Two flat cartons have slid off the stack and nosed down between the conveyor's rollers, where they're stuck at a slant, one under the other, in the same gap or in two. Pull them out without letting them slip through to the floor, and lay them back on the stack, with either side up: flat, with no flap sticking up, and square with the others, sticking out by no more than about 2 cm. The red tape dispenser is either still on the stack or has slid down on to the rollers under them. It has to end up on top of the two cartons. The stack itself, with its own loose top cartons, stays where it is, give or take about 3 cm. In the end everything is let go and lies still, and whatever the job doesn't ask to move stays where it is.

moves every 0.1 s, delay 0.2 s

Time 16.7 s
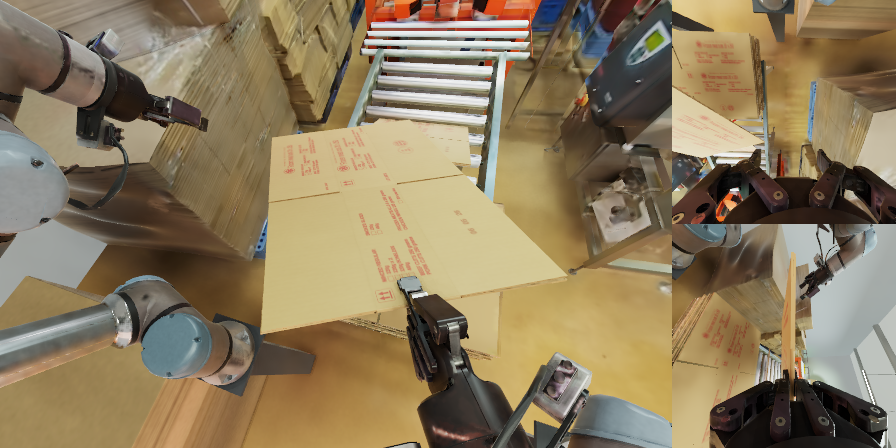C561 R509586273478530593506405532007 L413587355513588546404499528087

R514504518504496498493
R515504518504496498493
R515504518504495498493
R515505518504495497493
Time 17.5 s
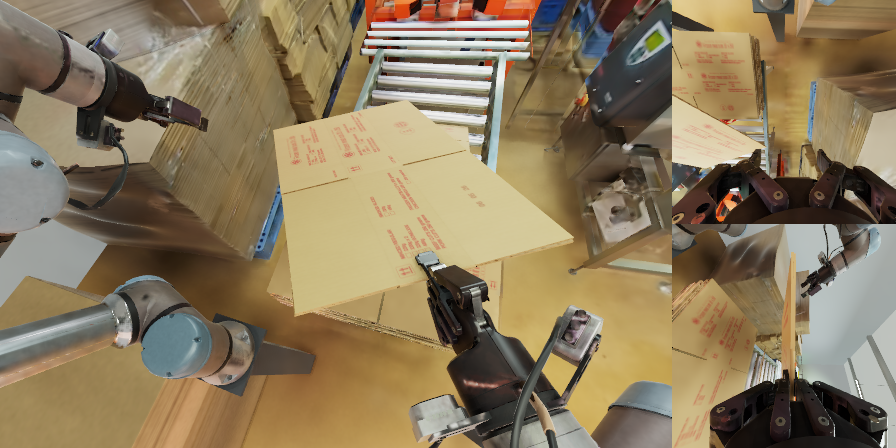C561 R516588282472525593500404526007 L413587355513588546404499528087

R511503514504497498493
R510502512503497498493
R509502511503497499493
R508502510503497499493
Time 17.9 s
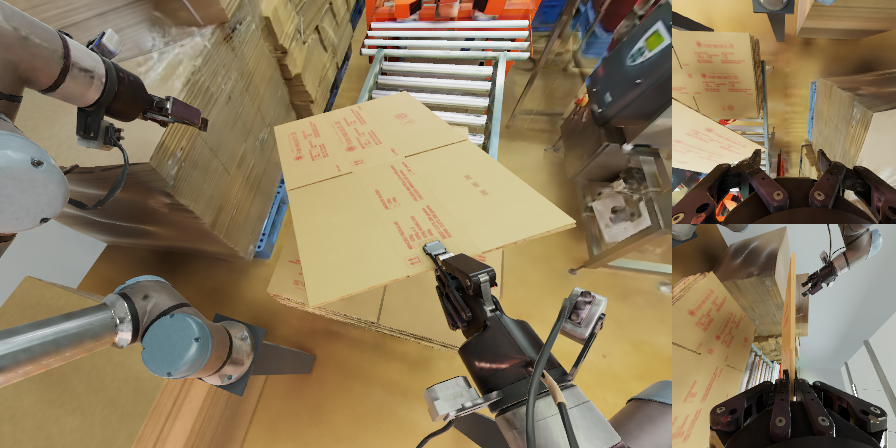C561 R519589286470523592498403523007 L413587355513588546404499528087

R508502509502498499493
R507502508502498499493
R506501507
R506501506502498499493
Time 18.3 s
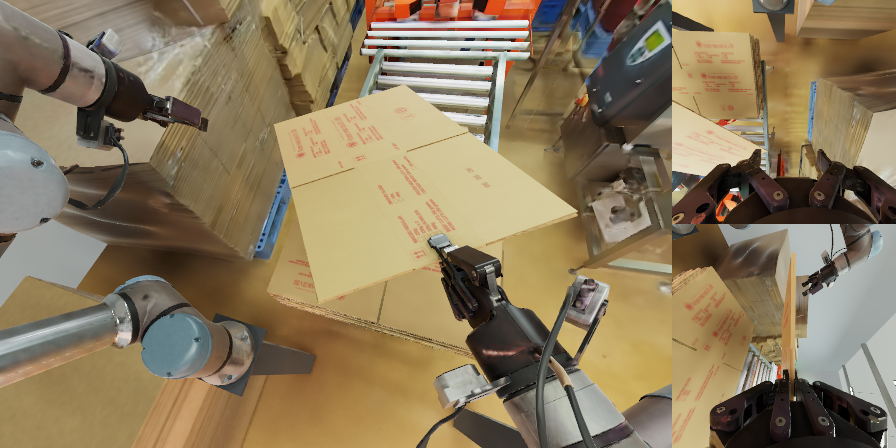C561 R520590289468522592496402521007 L413587355513588546404499528087

R505501506
R505500505
R504500505
R504500504501499500493
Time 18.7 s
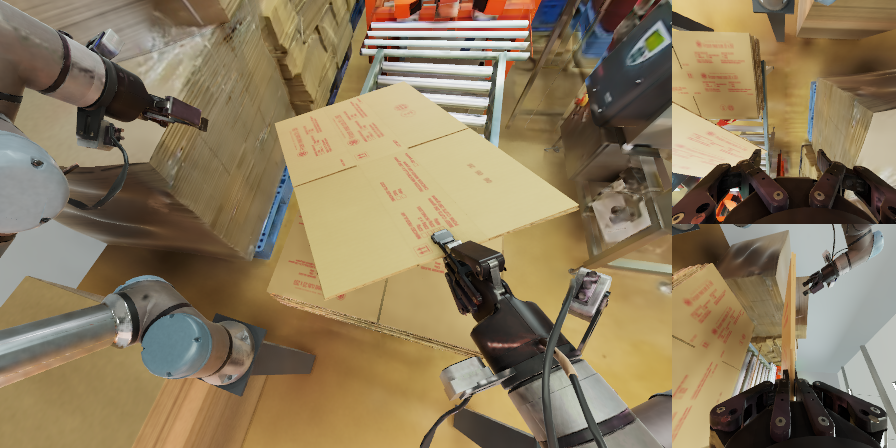C561 R522591290467521592495402520007 L413587355513588546404499528087

R503500504
R503500503501499500493
R503500503
R503500503502499499493
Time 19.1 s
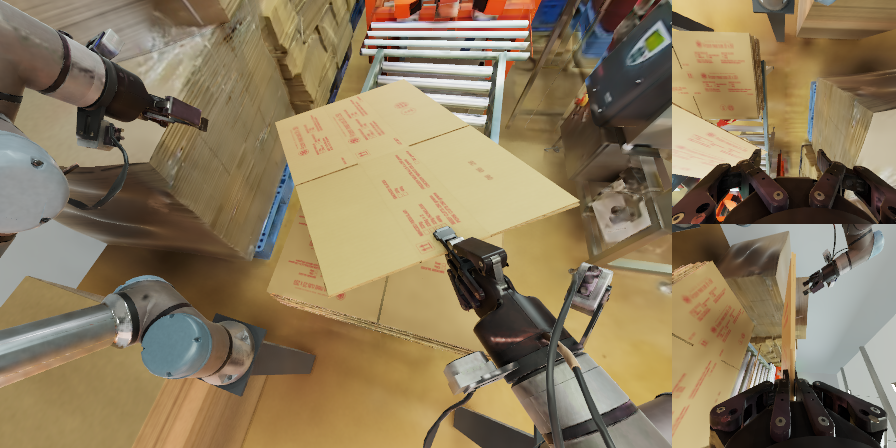C561 R523591292466520592495402520007 L413587355513588546404499528087

R503500503
R502500503
R502500503
R502501503
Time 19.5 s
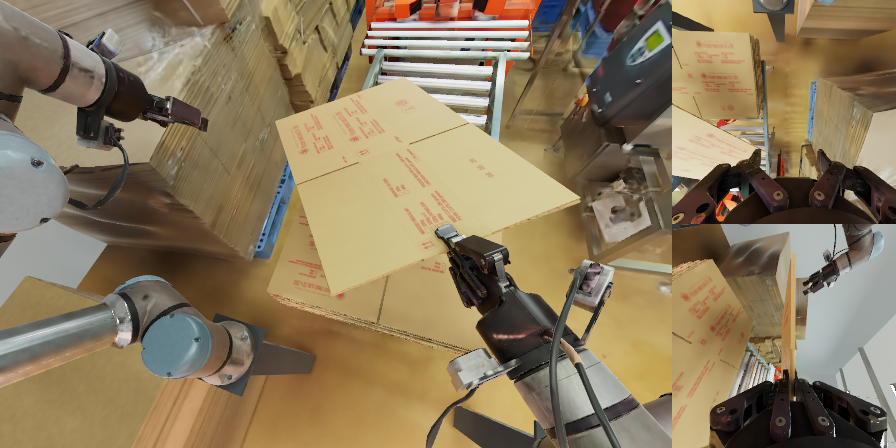C561 R523591292466520592494402519007 L413587355513588546404499528087

R502501503501499500493
R503501503
R502501502
R502500502
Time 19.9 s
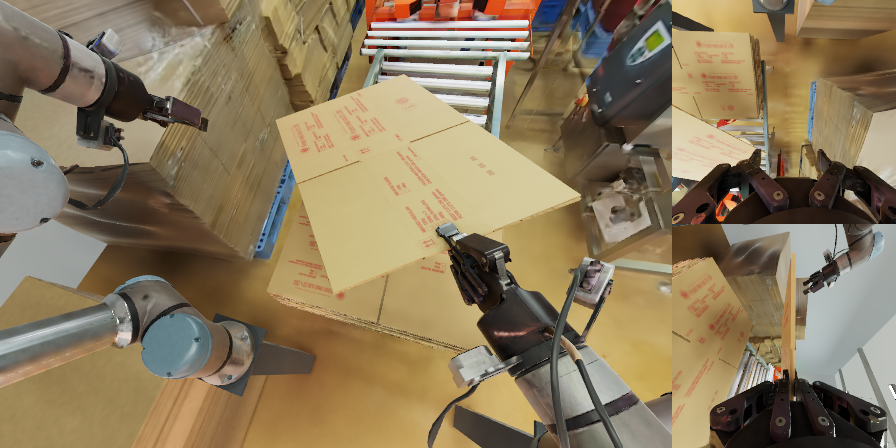C561 R524591293465519592494402518007 L413587355513588546404499528087

hold
hold
hold
hold
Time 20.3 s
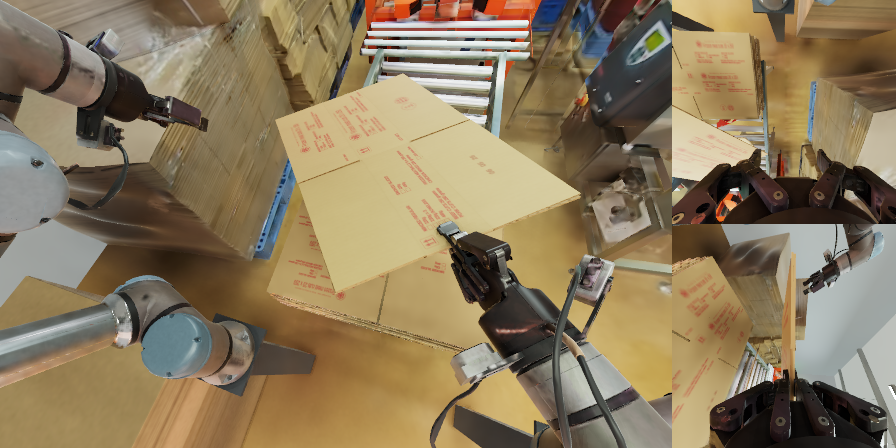C561 R524592294465519592494402518007 L413587355513588546404499528087

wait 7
R499500501
R497500504500498500493
R495500509500497501493
R492501516500495502493
R490500523501493503493
R489501530501491504493
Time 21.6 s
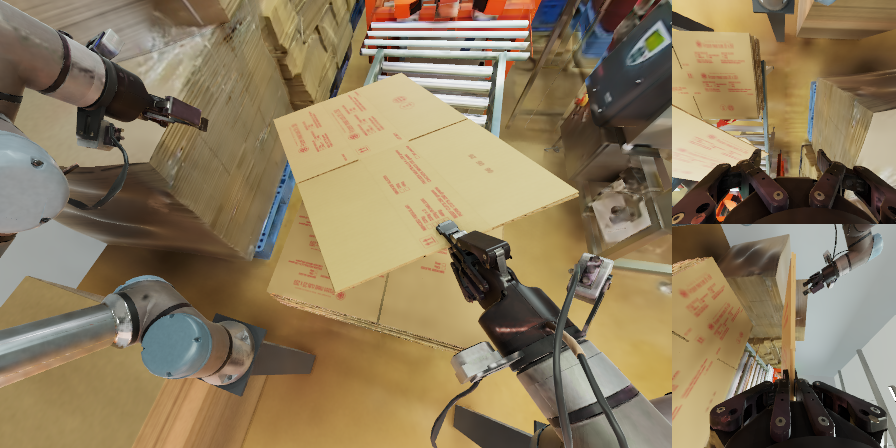C561 R524591294464518591494402517007 L413587355513588546404499528087

R488502535502490504493
R489503540502488505493
R491505544503486505493
R495508546503485505493
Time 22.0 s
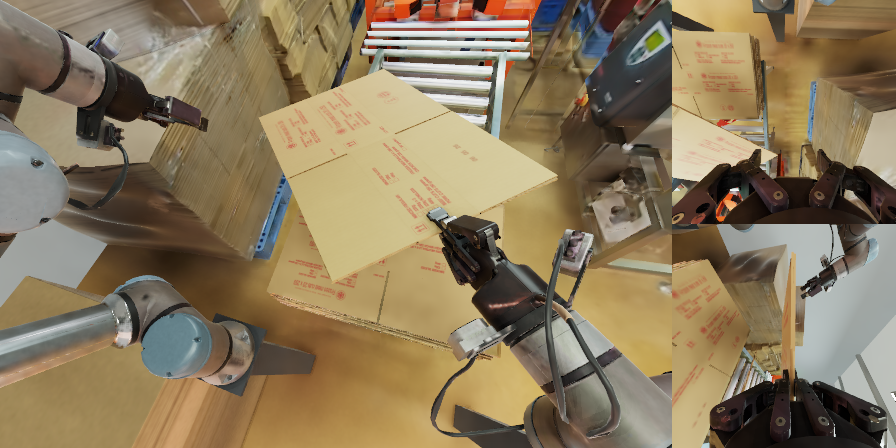C561 R521592301457517589495401516007 L413587355513588546404499528087

R500511546504483506493
R506515545504482505493
R512519542505481505493
R519525537505481505493
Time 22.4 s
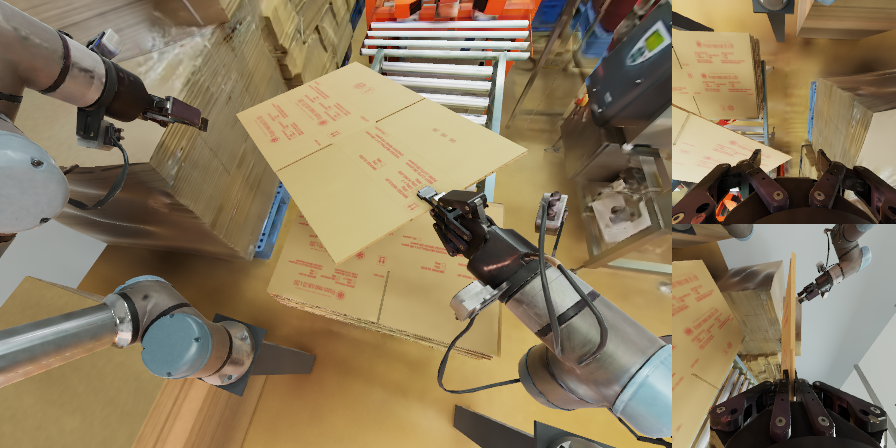C561 R519594311446512583498401513007 L413587355513588546404499528087

R526530532505480504493
R533536524505480504493
R539542516505479503493
R544547507505479502493
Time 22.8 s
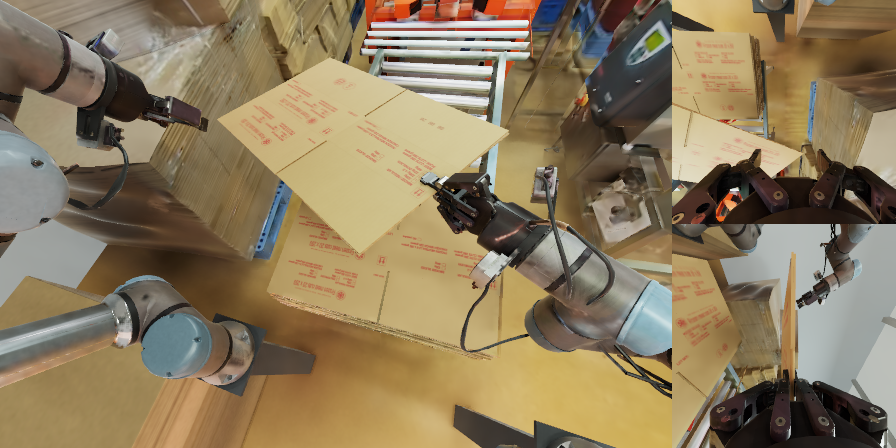C561 R523599321433507574500400509007 L413587355513588546404499528087

R548552498505479501493
R551556489505479501493
R553560480505480500493
R553563472504481500493
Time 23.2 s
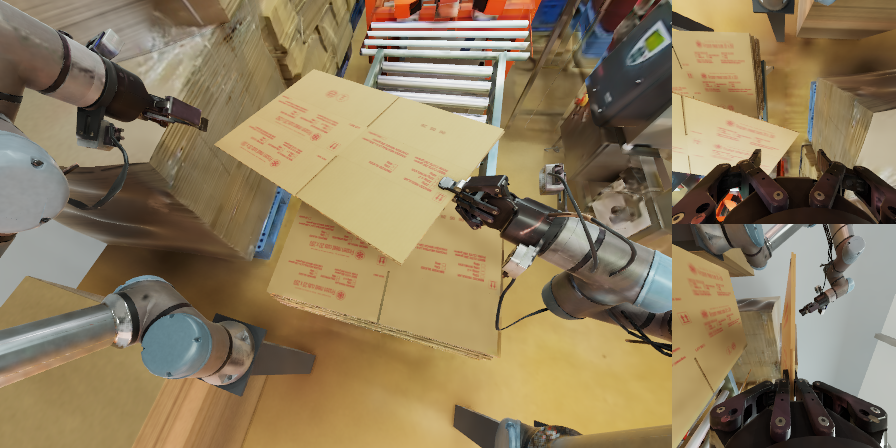C561 R532609324421502561501400505007 L413587355513588546404499528087

R552564466504481499493
R549564461503482499493
R546563458503483498493
R542560456502485498493
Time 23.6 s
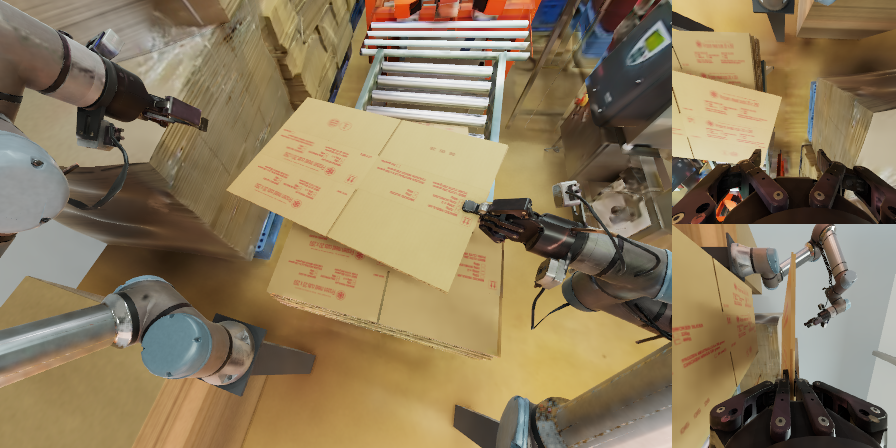C561 R545624318412500547501400501007 L413587355513588546404499528087

R537556457502487498493
R532550460501488498493
R526543464501490499493
R520534470500492499493
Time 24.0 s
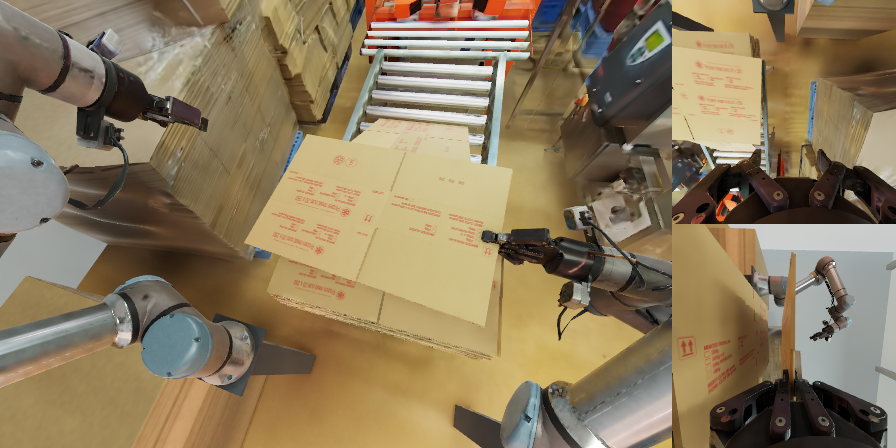C561 R555638308407501535499400499007 L413587355513588546404499528087

R514525478500494499493
R509516486500496500493
R506509492
R503505496
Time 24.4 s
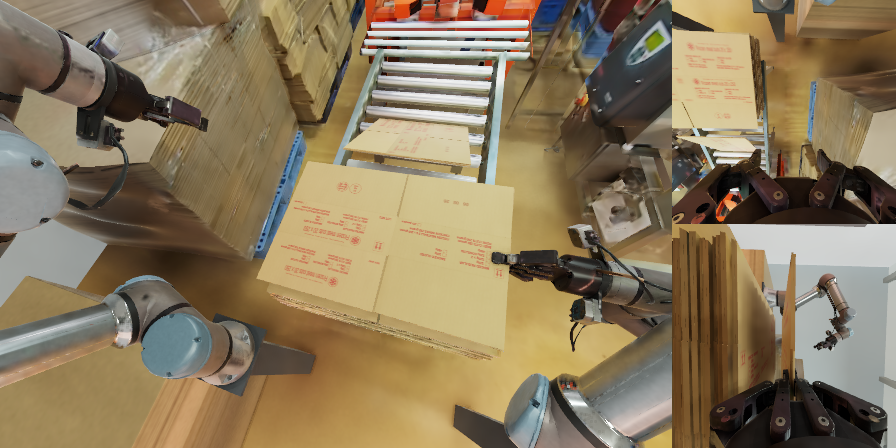C561 R560647301404501529498400498007 L413587355513588546404499528087

R502502498
hold
hold
hold
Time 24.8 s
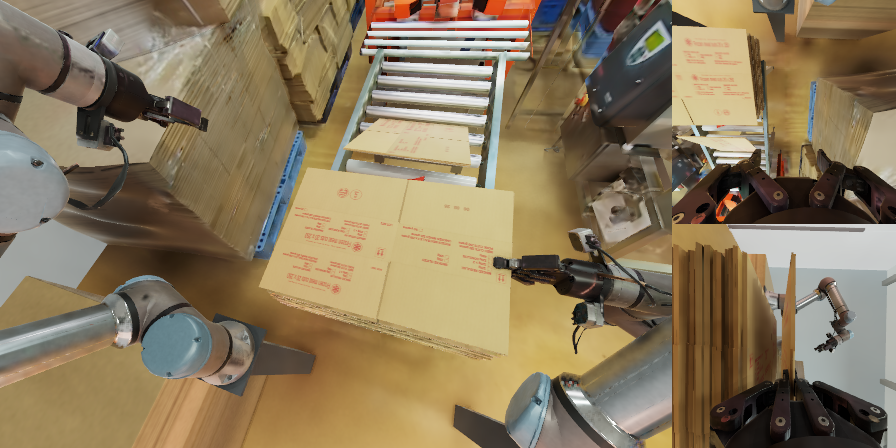C561 R561648300404501527498400498007 L413587355513588546404499528087

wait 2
R500506501500500498493
R500511501499500497493
R501516501499500496493
R501519501499500495493
R500519501499500495493
R500518501499500495493
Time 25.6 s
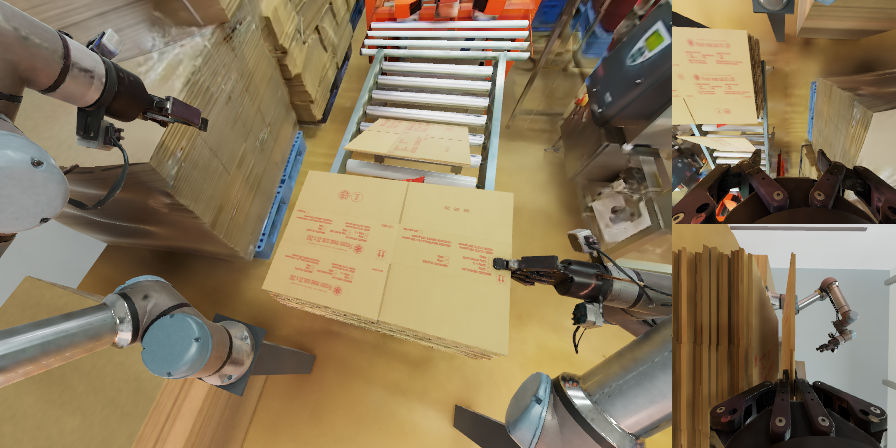C561 R562651300404503527496400498007 L413587355513588546404499528087

R499514501497500489514
R499510501496501483508
R498506501494501477515
R498504501493501473515
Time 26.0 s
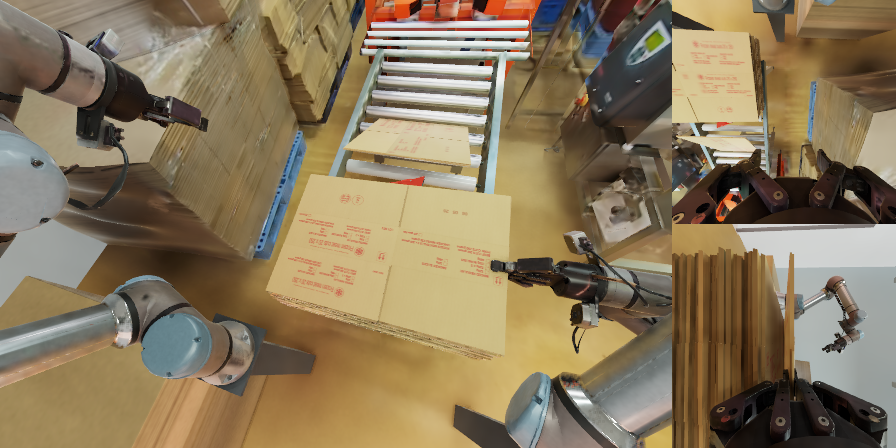C561 R562655300404508527491400500007 L413587355513588546404499528087

R498501501492501471514
R499499501492501470513
R505499500494501477509
R511498498496501484507
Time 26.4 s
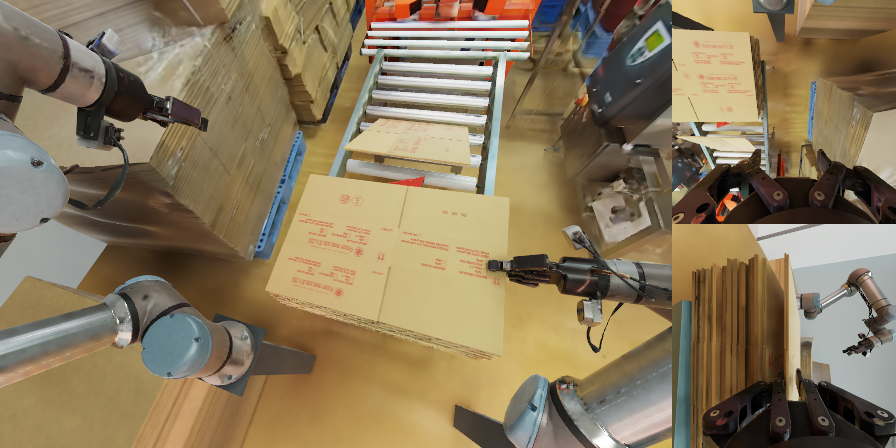C561 R561656300408529526471404505021 L413587355513588546404499528087

R517499496498501490500
R515499496499501495500
R517499496
R518499495
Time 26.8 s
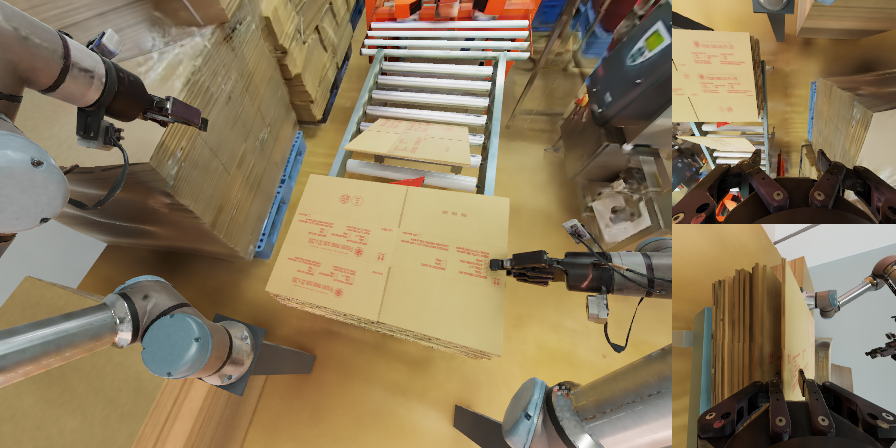C561 R563656299414544525457410510029 L413587355513588546404499528087

R520499494
R522499494
R521492494
R521486494
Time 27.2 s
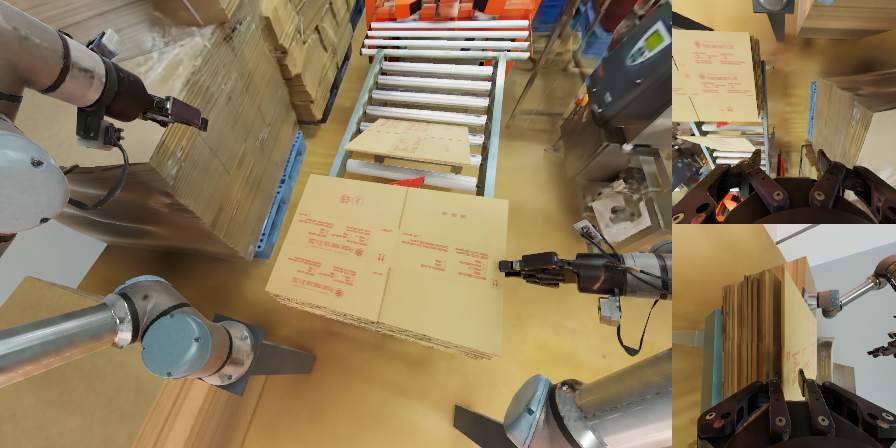C561 R568656298415546525455411510029 L413587355513588546404499528087

R515463499501501501500
R510442504502502502500
R504429521504507507506
R500423536505512513506
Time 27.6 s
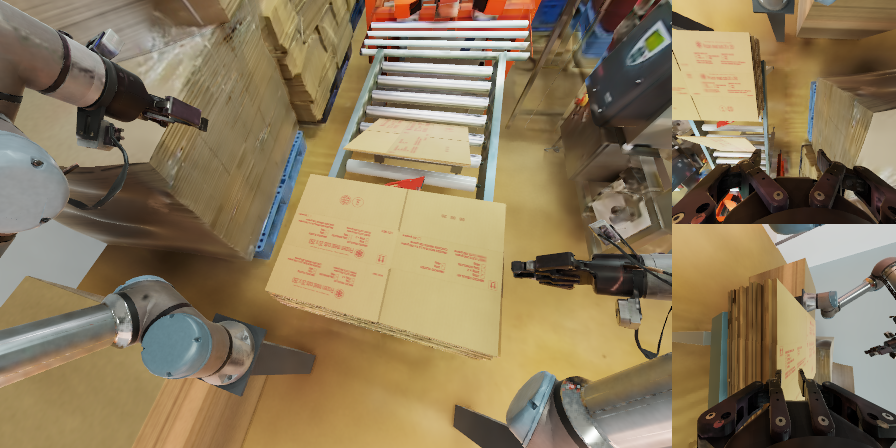C561 R572652297415545525456411510029 L413587355513588546404499528087

R497422550507516517512
R497440543505514515512
R497441548506515516507
R497440551506516517511
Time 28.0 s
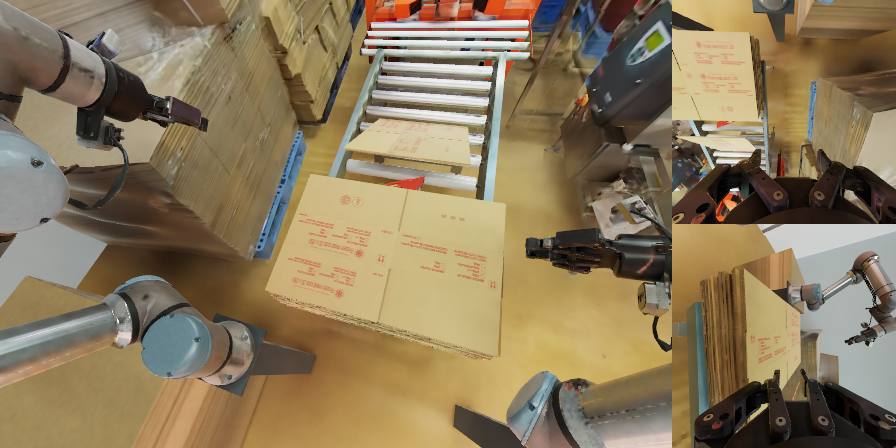C561 R573635304413537534465407510035 L413587355513588546404499528087

R496434557507518520506
R497447546506515516505
R498463532505511511505
R499479518503507506500
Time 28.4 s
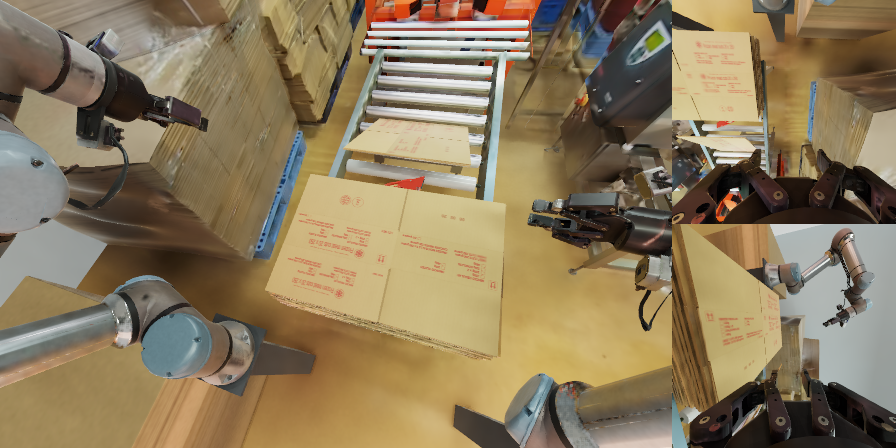C561 R572620316414522547480402510043 L413587355513588546404499528087

R499489509501503503500
R499495504
R499497501
R499498500
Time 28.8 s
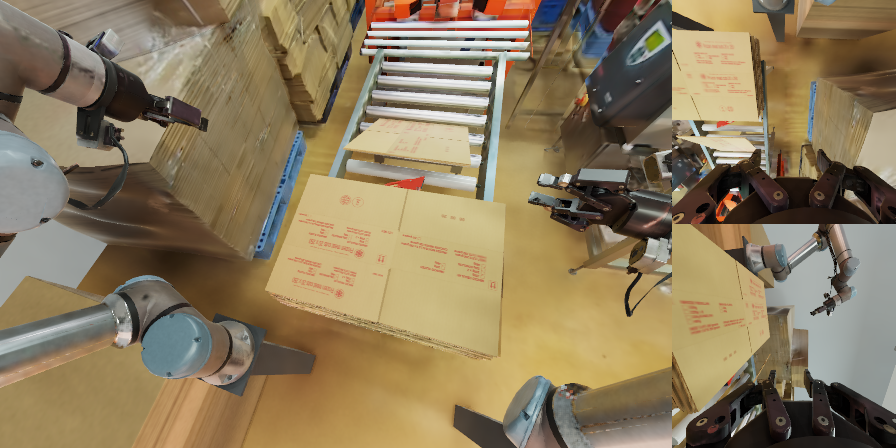C561 R572614322417514553488401508047 L413587355513588546404499528087

hold
hold
hold
hold
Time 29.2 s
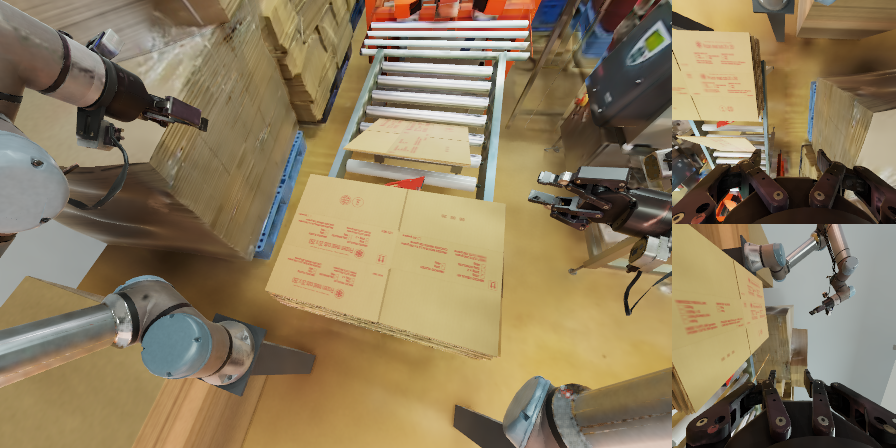C561 R572613323417514554489401508047 L413587355513588546404499528087

hold
R499498501501501500500
R496489506502502503500
R493476513504505506500
R490463521505508509500
R488452530505512512500
R489447538505517513500
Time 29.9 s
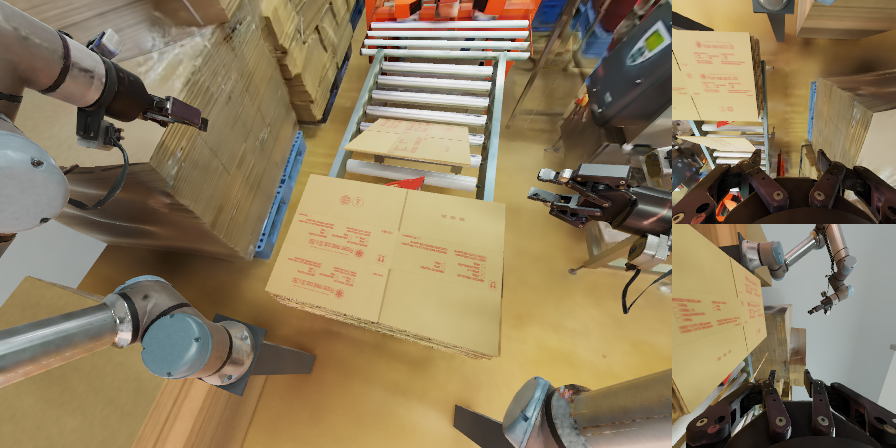C561 R571610324417512555490401507047 L413587355513588546404499528087

R492449545503521513500
R496458549500525510500
R500474551496528507500
R504494549492530502500
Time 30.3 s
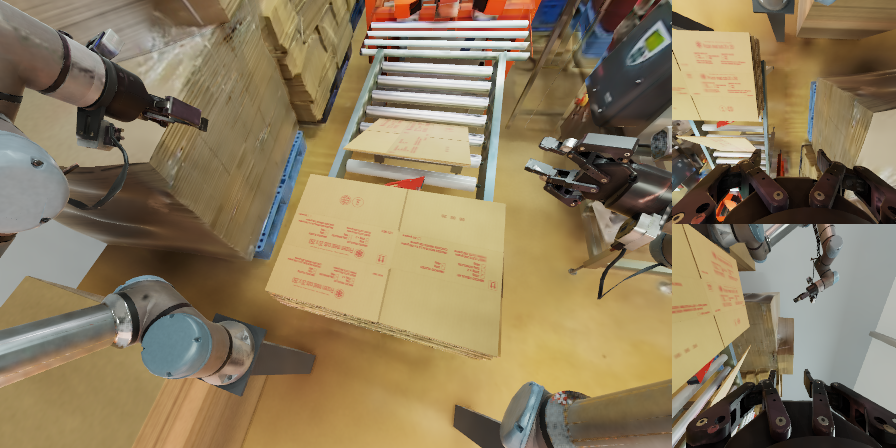C561 R568598332424501565501400503047 L413587355513588546404499528087

R506517544487530497500
R507538535483529491500
R507556523479526487500
R506568511477523483500
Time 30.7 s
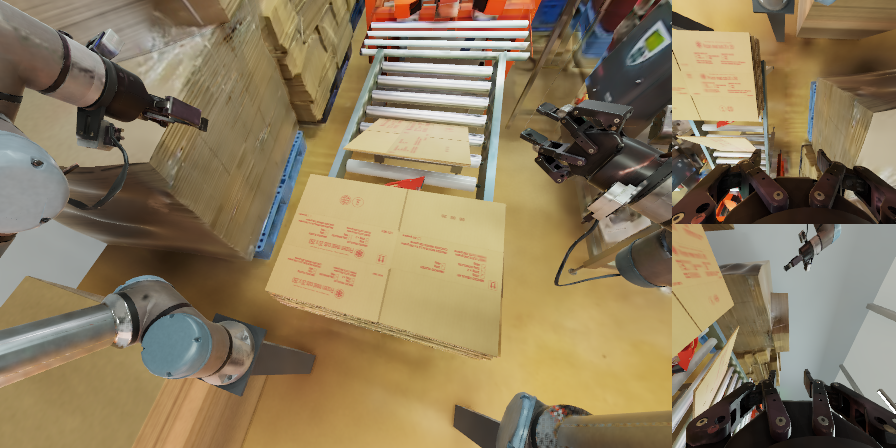C561 R568593344442501581507400506047 L413587355513588546404499528087

R505573500476518481500
R504572492477514481500
R503563487480510483500
R502549487485507487500
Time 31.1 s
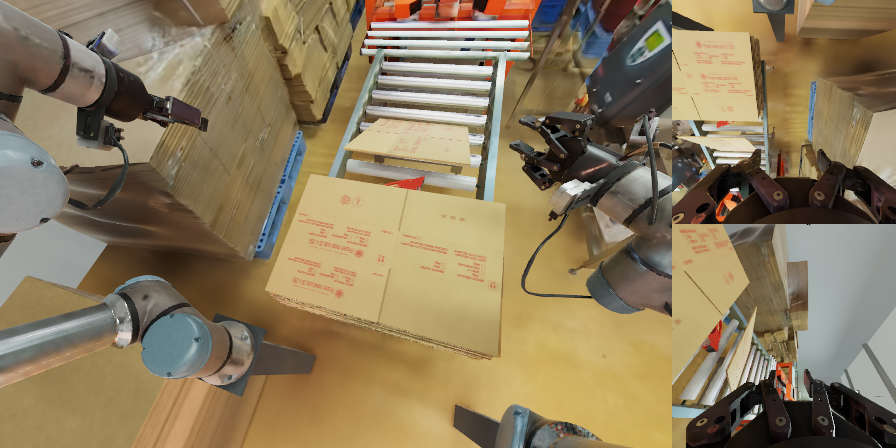C561 R570607349460522589498403523047 L413587355513588546404499528087

R501533490490504491500
R501520493494502495500
R500512496496501497500
R500507498
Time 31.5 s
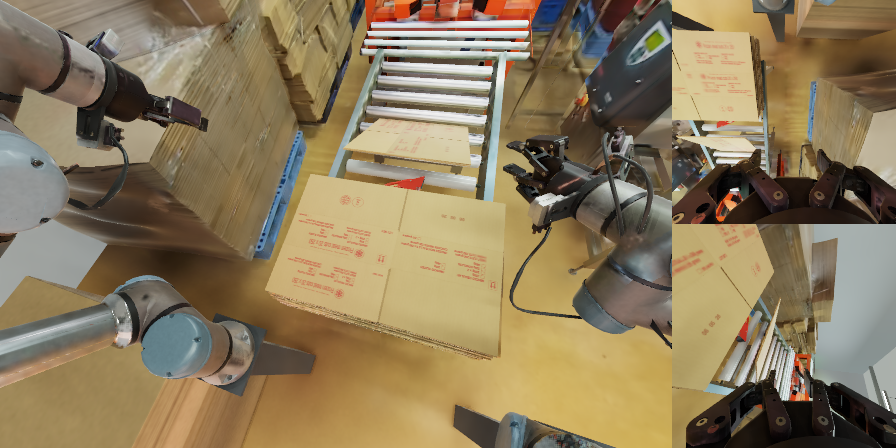C561 R570619346470538587489408536047 L413587355513588546404499528087

R500504499
R500503499
hold
hold
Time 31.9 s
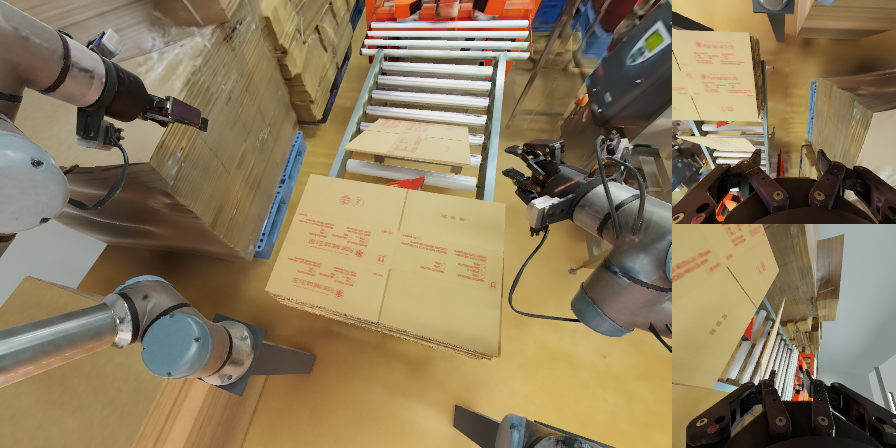C561 R570621346471541587487409539047 L413587355513588546404499528087

hold
R500502504499501501500
R498506514495503503500
R494514528489506506500
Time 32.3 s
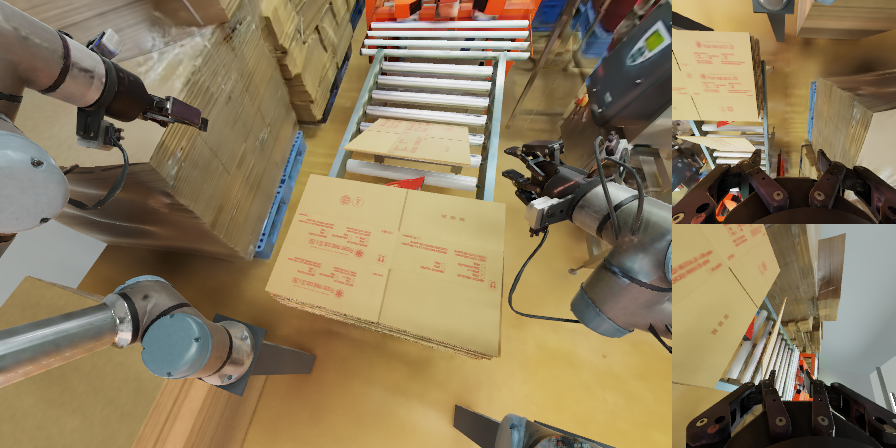C561 R570622345471541586487409539047 L413587355513588546404499528087

R488525544481510509500
R478535558474514511500
R466545567469518511500
R451552570465522509500
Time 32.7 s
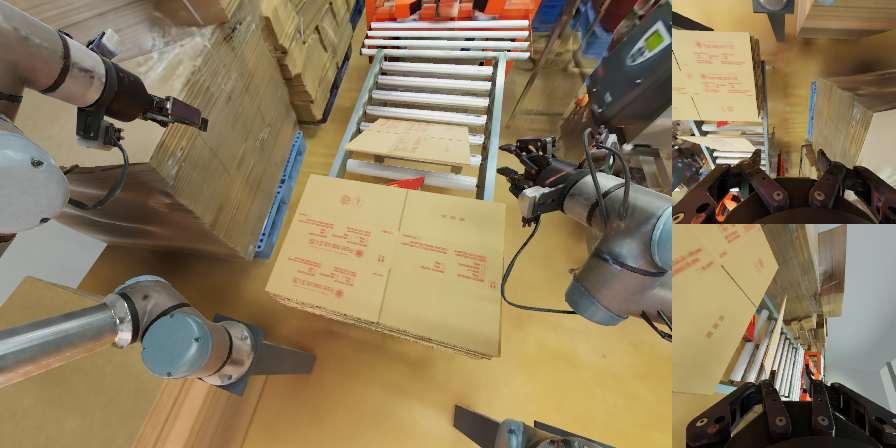C561 R569625351473547584492412547047 L413587355513588546404499528087

R437557568464525505500
R424557561465527500500
R414554550468527494500
R409548538473526490500
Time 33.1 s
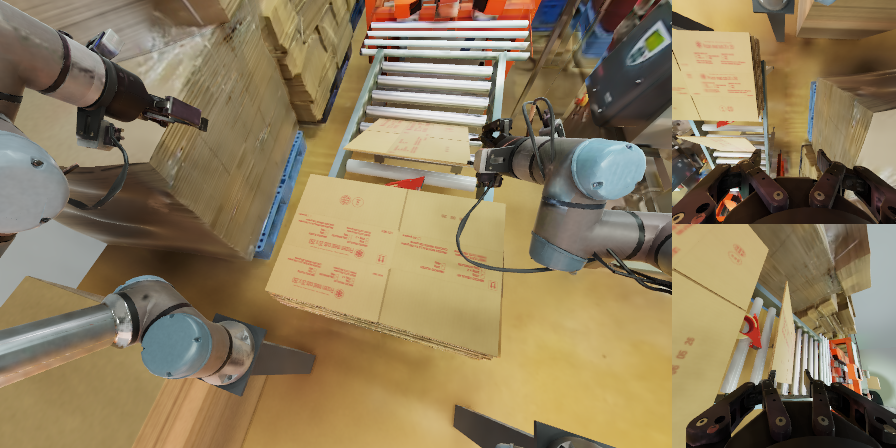C561 R559637367482568571509429570047 L413587355513588546404499528087

R408540526479524486500
R414531516484521485500
R426522508489517486500
R443514503493512488500
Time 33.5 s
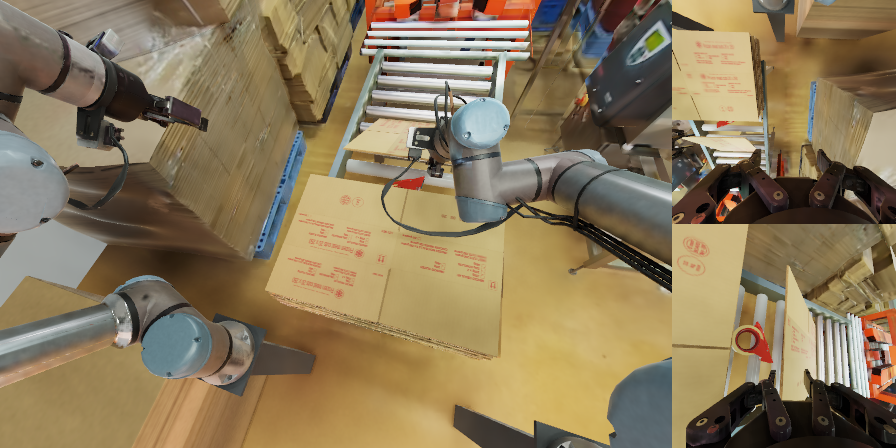C561 R538649377501584554521447582047 L413587355513588546404499528087

R463508501496508492500
R478505501498504495500
R488503501500502498500
R494502501
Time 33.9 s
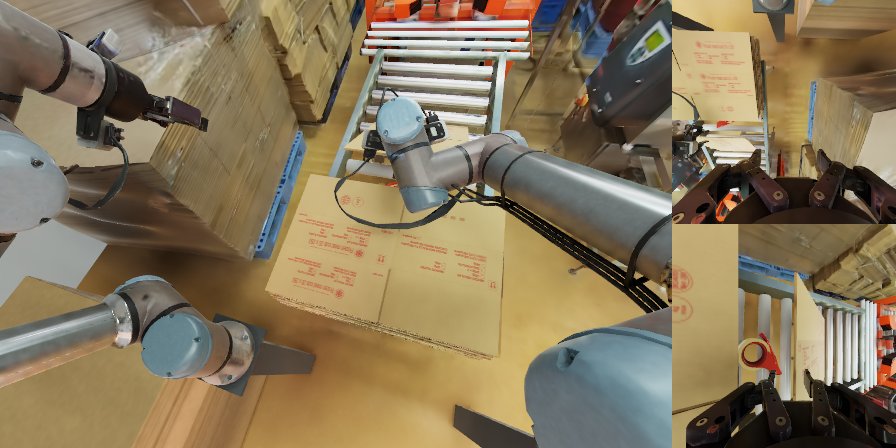C561 R524653378516587547525450583047 L413587355513588546404499528087

R497501501
R499501502
hold
hold
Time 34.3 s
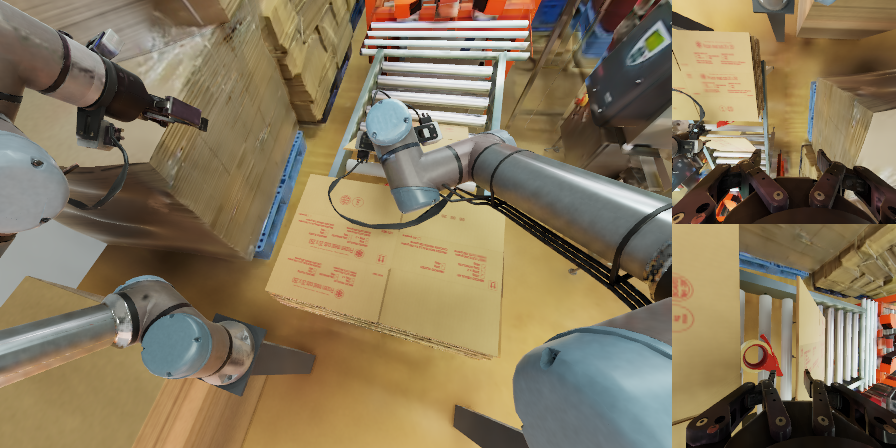C561 R521653378517587547525450583047 L413587355513588546404499528087

hold
hold
hold
hold
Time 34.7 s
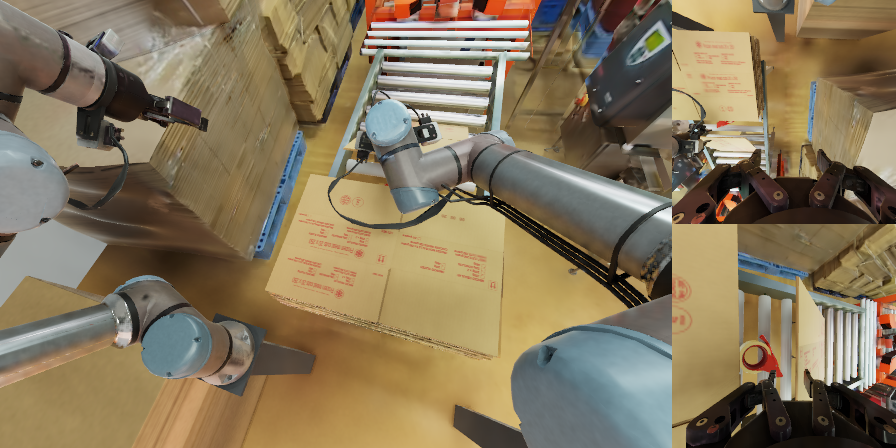C561 R521654379517586547526450583047 L413587355513588546404499528087

R502502504502500499492
R504505509505500498492
R505508514507500497492
R506511517509500496490
R507513518509500496500
R506511515508500497500
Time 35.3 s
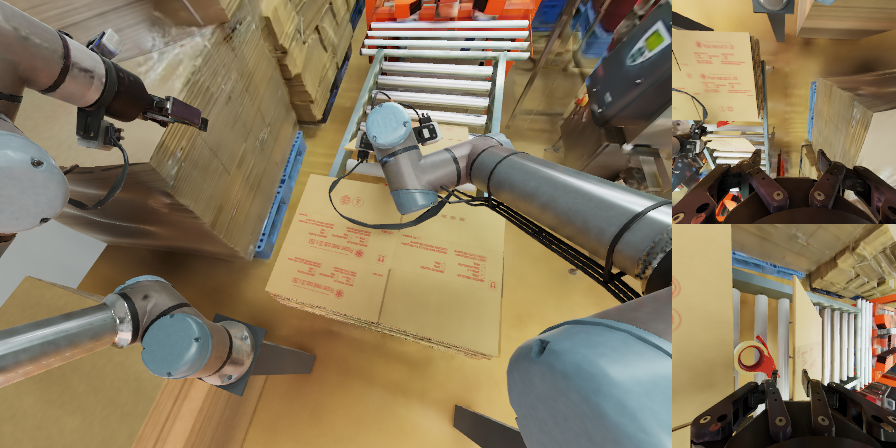C561 R522654381518585550525447581039 L413587355513588546404499528087

R505511515508500497492
R505511515509500496494
R506512517510500496494
R507513518512500495494
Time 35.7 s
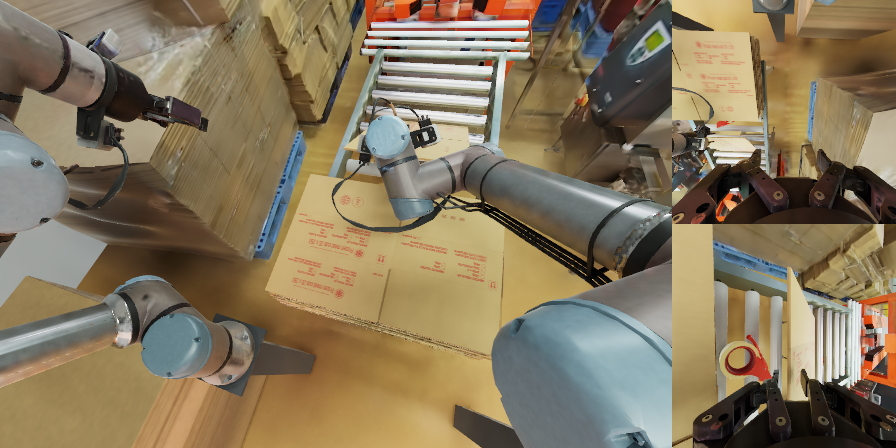C561 R523657385520580556524440576037 L413587355513588546404499528087

R505511515510500496500
R505510512507500497500
R503508510504500498500
R502506506502500499470
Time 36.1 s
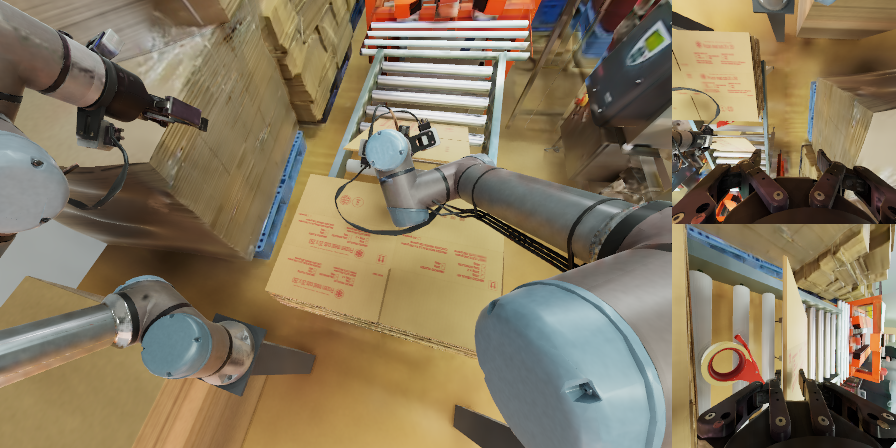C561 R525659390523574563522433571030 L413587355513588546404499528087

R501504504501500499470
R501501503501500500470
hold
R501500500500500500484
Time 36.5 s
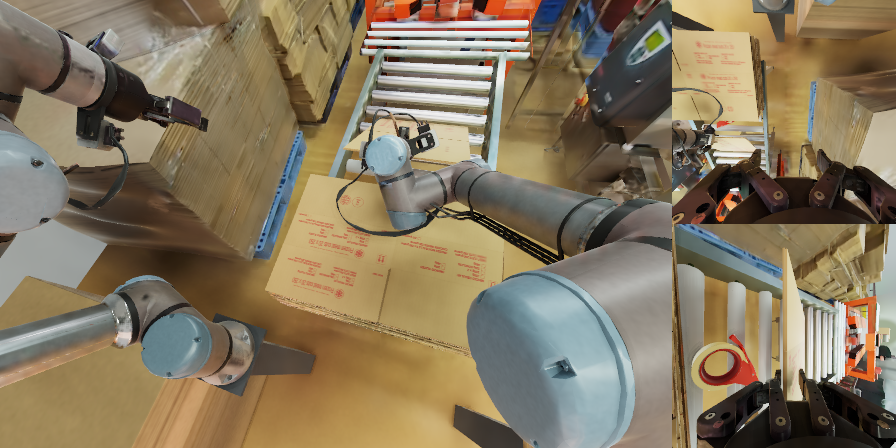C561 R525661391524572565521431569024 L413587355513588546404499528087

R500501500500500500486
R500501499500500500486
R500501499500500500486
hold
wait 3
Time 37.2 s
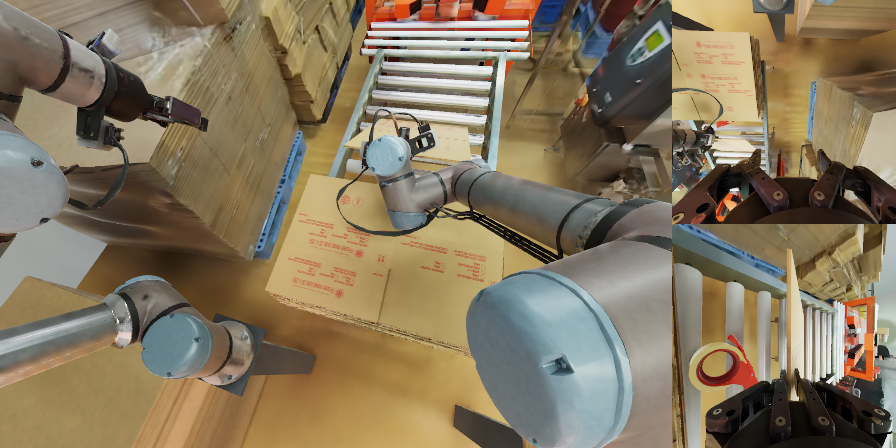C561 R526661392524572566522430568015 L413587355513588546404499528087

R501495503
R502489506
R501484502501499499490
R499480498502499499490
R495465484507499497490
R490452471511500496490
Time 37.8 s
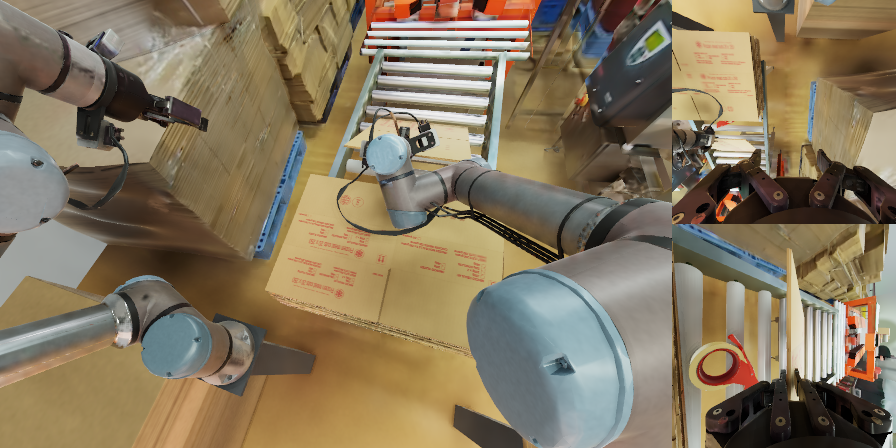C561 R526660392524572565521431569015 L413587355513588546404499528087

R486442459514500495490
R484434452516500495488
R483431448512500496489
R483429446508499498491
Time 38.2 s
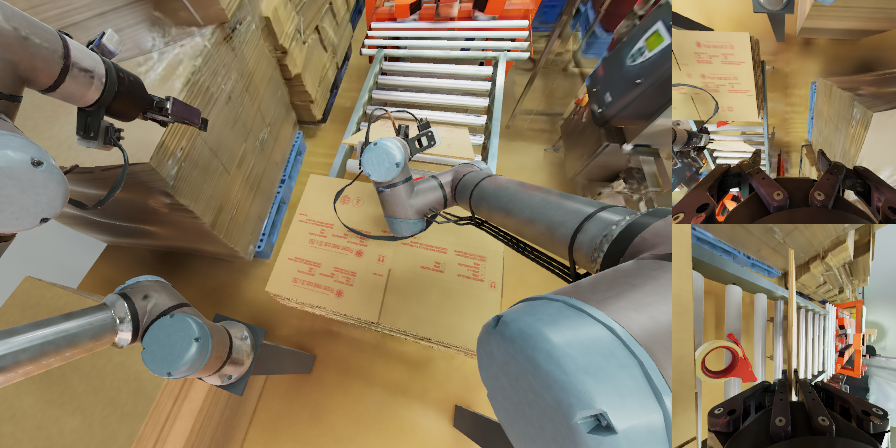C561 R524651386526566570519425564011 L413587355513588546404499528087

R487445458504500499493
R487445457501500500493
R487444456499500501493
R489440466506496500493
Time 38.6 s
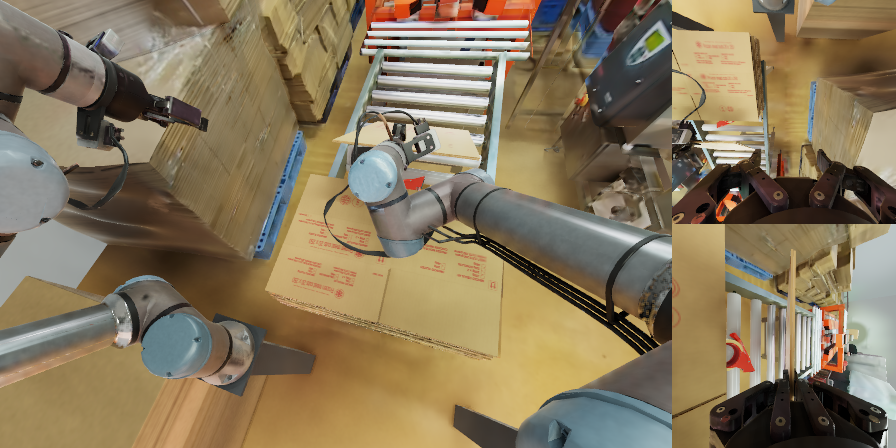C561 R520636374527560575516420558007 L413587355513588546404499528087

R492435476512491499493
R495433487519488498493
R497431494523485498493
R498431498526484497493
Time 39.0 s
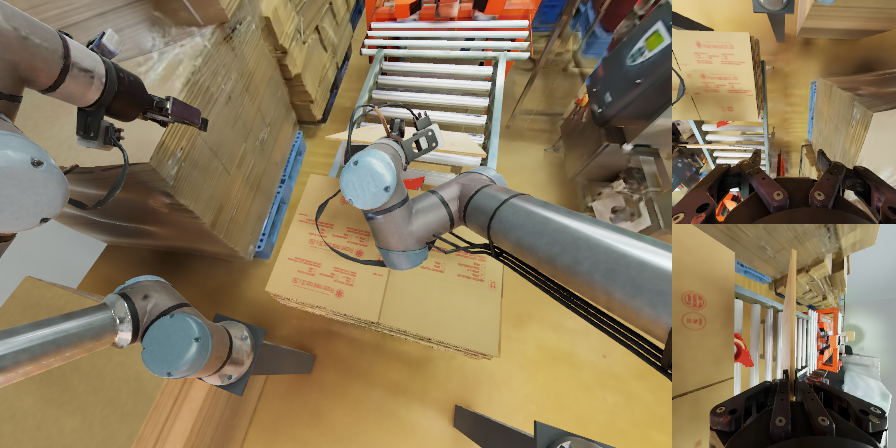C561 R518623366525558578515419556007 L413587355513588546404499528087

R499431499527483497493
R500430500527483497493
R500430500528483497493
R500445499521487498493
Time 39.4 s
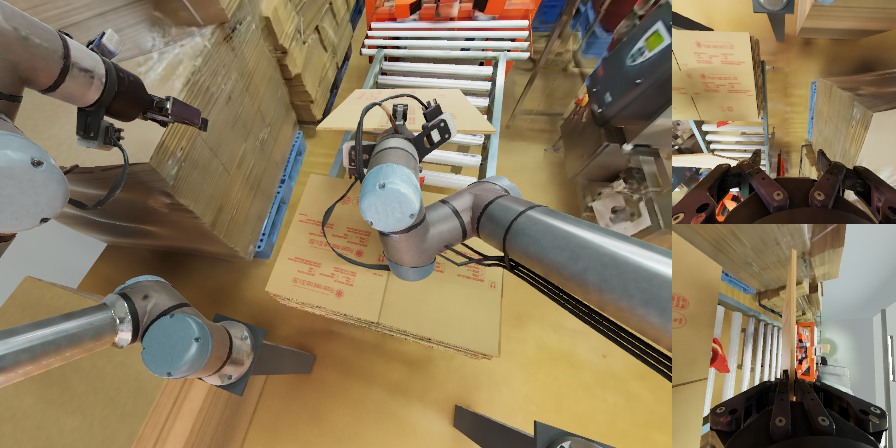C561 R517608365514541590507409541007 L413587355513588546404499528087

R500461499515491498493
R501475499509495499493
R501485499505497500493
R501490499503499500493
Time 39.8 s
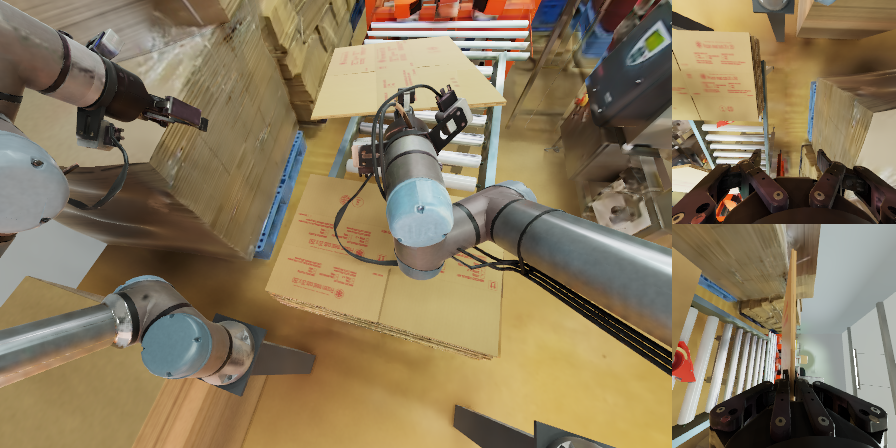C561 R517595365504524597501403524007 L413587355513588546404499528087

R501493499
R501495499
R500497500
hold
